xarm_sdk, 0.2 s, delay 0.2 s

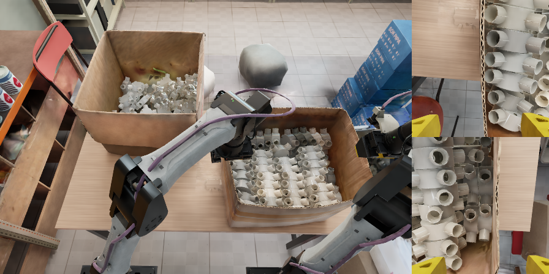R 326 -487 369, 15 9 -98, 2 -100 -9, 51. L 309 -75 372, 12 -2 -99, 12 -99 4, 52. Camera -15 -10 993, 53 0 -85, 1 -100 0
right.set_servo_cartesian([325.8, -486.6, 368.6, -174.6, -8.9, 0.5])
right.set_gripper_position(462)
left.set_servo_cartesian([309.3, -75.4, 371.6, 177.9, -6.6, 6.9])
left.set_gripper_position(469)

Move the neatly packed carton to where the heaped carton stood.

right.set_servo_cartesian([339.9, -486.6, 350.5, -174.8, -9.0, 0.6])
right.set_gripper_position(471)
left.set_servo_cartesian([321.9, -76.4, 353.3, 177.6, -6.5, 7.1])
left.set_gripper_position(472)
